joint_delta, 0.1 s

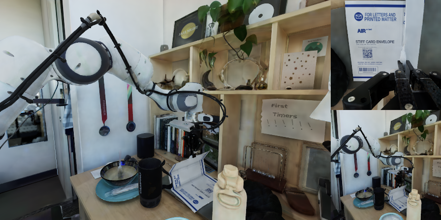R joints -4 36 1 -82 -3 119 4, 720 -42 176, 1 -1 -100, 13 99 -1, 9. Camera 164 -482 484, 65 75 -12, 76 -65 -1

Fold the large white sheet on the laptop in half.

R498497502497504494499491
